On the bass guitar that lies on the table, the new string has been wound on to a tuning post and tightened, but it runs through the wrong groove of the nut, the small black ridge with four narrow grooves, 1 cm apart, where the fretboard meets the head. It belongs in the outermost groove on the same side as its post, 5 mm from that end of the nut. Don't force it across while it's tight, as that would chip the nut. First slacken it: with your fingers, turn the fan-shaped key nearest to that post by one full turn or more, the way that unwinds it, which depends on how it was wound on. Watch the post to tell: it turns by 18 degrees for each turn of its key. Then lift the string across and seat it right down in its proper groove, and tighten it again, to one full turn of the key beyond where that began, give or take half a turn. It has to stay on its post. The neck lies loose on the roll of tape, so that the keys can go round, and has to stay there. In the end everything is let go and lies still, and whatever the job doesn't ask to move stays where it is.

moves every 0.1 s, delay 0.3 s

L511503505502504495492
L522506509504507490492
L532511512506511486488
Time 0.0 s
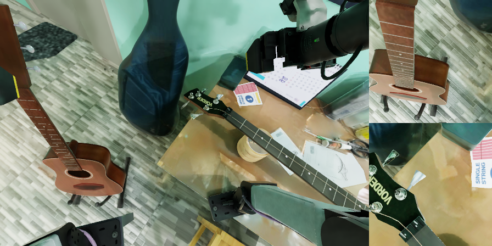C565 R556567318489587549598500521094 L423569288491589546598499521095

L538512513508513484492
L542512513511513483487
L545511514512513483491
L534504512511510487495
L534503514510509487492
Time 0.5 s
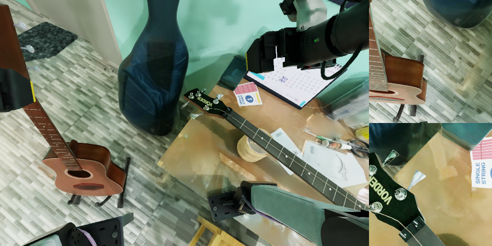C565 R556567318489587549598500521094 L430575291506588547598487512078

L536505516510508487492
L535506513509508488495
L537507513509508487491
L537506515510508486492
L537506514510508487500
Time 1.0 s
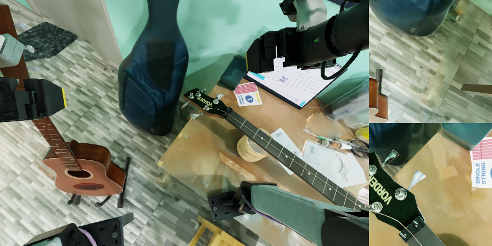C565 R556567318489587549598500521094 L443582294525582551596472498064

L540506515510508486491
L541505516510508486491
L540505516510508487495
L541505516510508486492
L541506517511507486492
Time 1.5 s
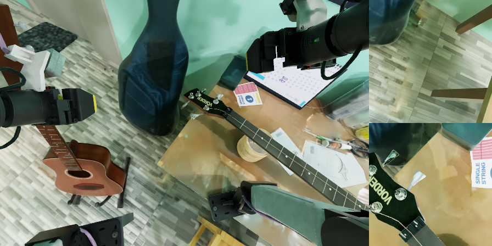C565 R556567318489587549598500521094 L457590298541575552590459487050

L540506516510507486495
L541505516510508486491
L541505518510508485492
L540506517510508485500
L541508516509508485500
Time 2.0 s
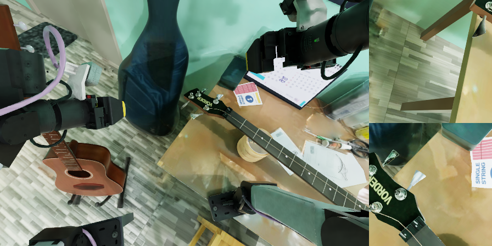C565 R556567318489587549598500521094 L472598301556565551582449476038

L542507516510509485500
L538503515511509485500
L538505514511509485500
L539504513512509484500
L535501511511509485500
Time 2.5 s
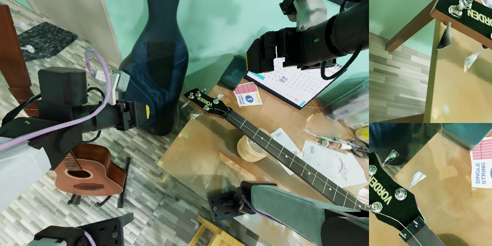C565 R556567318489587549598500521094 L487607305569554548572439465032

L535503510511510484500
L535502510513511482500
L529499507512509485500
L527500503511510485500
L525495503513510485500
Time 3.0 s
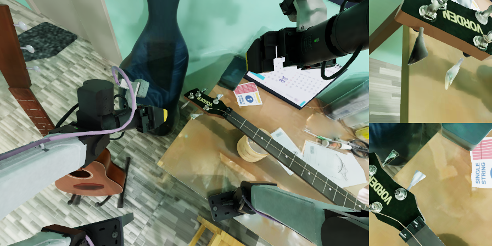C565 R556567318489587549598500521094 L499615309580540544558432456032

L523496503512510486500
L518501500510509488492
L513497500510508489492
L510497500510507490500
L508498499508506492500
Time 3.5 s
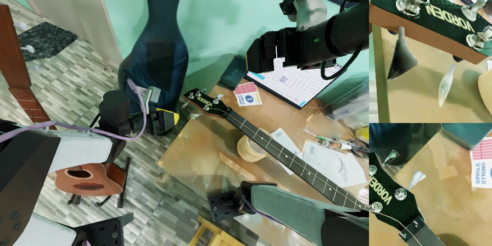C565 R556567318489587549598500521094 L508623310589526538544428447030

L508496499508506493500
L507495499507505493500
L507497500507505494500
L507498500506505494500
L507498500506505495500
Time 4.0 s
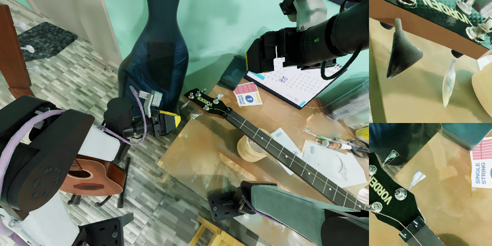C565 R556567318489587549598500521094 L510627310592517535535427441025

L506495500505504496500
L505494500505504497500
L505493500504503498500
L504495500503503498500
L504497499503503498500
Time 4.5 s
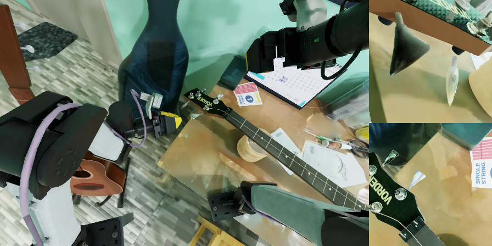C565 R556567318489587549598500521094 L511628310594512533531427439025

L504497499503503498500
L503498499502502499500
L502498499
hold
hold
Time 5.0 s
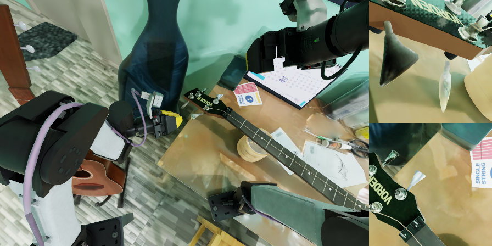C565 R556567318489587549598500521094 L512627311594510532529429436025

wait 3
L506496503502496498494
L513493506503493496494
L517499505503493497494
L515506506502494498500
L510510507501494499500
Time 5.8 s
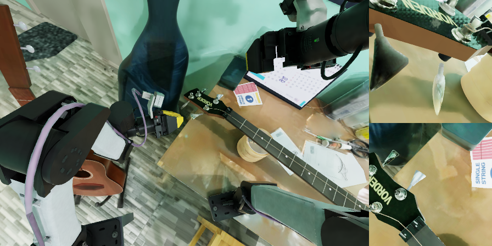C565 R556567318489587549598500521094 L513626310595508531527429435021

L503507507500494499500
L503503507500495500500
L504501508500496500500
L506501508500497500500
L505503507499497500500
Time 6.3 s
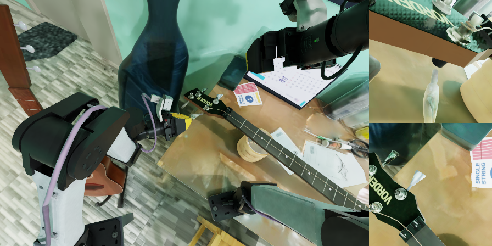C565 R556567318489587549598500521094 L520628310594505533527430434017

L505505505498497501500
L506505504498497501500
L507505504498497501500
L505505504498498501491
L503505503498499501491
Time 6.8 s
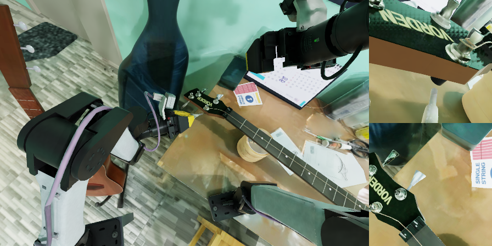C565 R556567318489587549598500521094 L522627312594504535528431433017

L502503501
L503502499
L503502499
L503502499
L502502499477500492500
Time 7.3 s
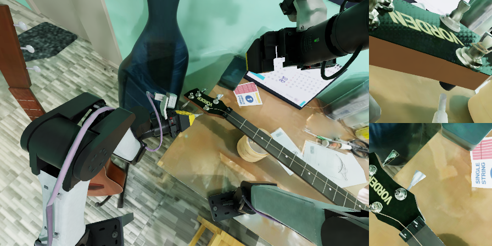C565 R556567318489587549598500521094 L523628313593505537530430435008

L502502499455499484500
L502502499437498477500
L502501499427497473500
L502501499422497471500
L502501499420497470500
L503500499442498478500
L503500499464499486500
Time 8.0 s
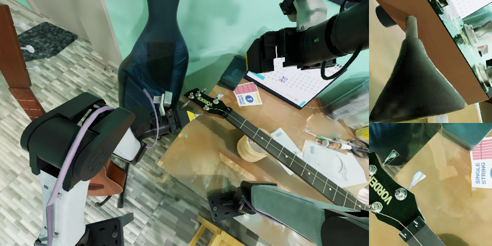C565 R556567318489587549598500521094 L523628313593505537512402484008

L502500499481500493500
L502500499490500496500
L503499499495500498500
L503499499497500498500
L502499499
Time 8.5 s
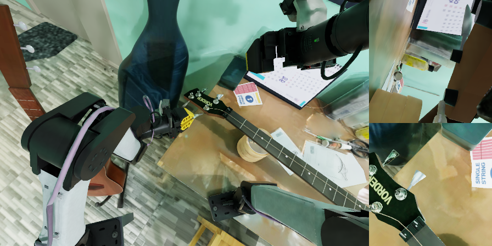C565 R556567318489587549598500521094 L523629313593506537490408539008

L502499499
L502499499
L502499499
L502499499502501500513
L501499498502501500513
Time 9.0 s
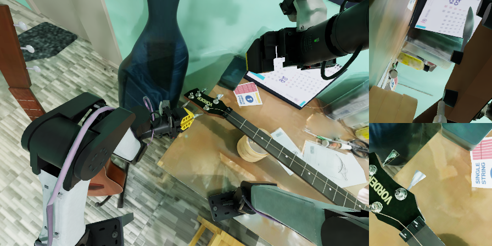C565 R556567318489587549598500521094 L523629313593506537488411543008

L496500497502500500509
L487502499
L486503499
L484504498505498503500
L483504498510498505500
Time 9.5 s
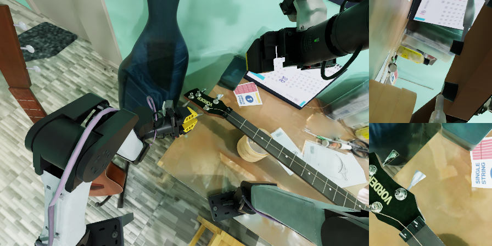C565 R556567318489587549598500521094 L525627312594504534488410542020

L483503497514499507500
L486502499532500513500
L488500500549500519500
L491499500563501524500
L491499500570501526500
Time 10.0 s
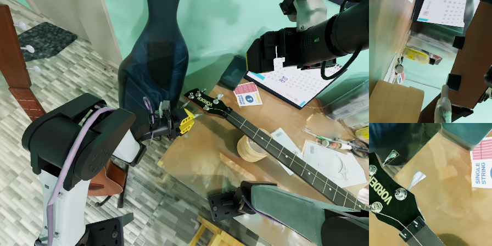C565 R556567318489587549598500521094 L522628311594505535492406534020

L491498501574501527500
L491498501575501528500
L491498501576501528500
L491498501576501528500
L492497502577501528500
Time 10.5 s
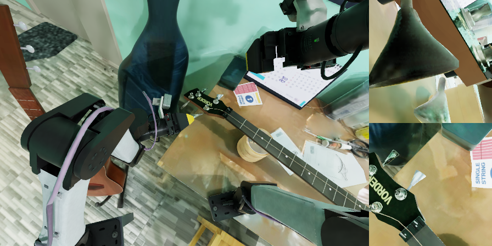C565 R556567318489587549598500521094 L522629311594505535518409464020

L492496503578502528500
L492494503579502528500
L493492503580502527500
L494492503580502527500
L494492503580502527500
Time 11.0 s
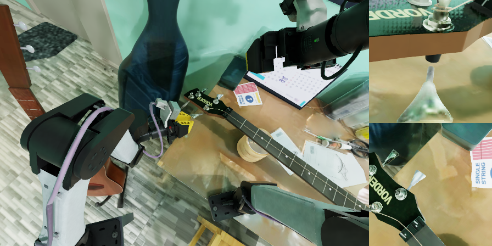C565 R556567318489587549598500521094 L521630310594507535535477409020

L494493503579502528500
L494495503577501528500
L494496503556500521500
L494497502535499513500
L494497502518499507500
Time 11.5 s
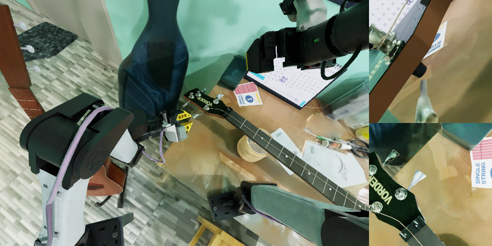C565 R556567318489587549598500521094 L521629310593505535523569431020

L494497502509498504500
L494497502505498502500
L494497502503498501500
L494497502
L496497501
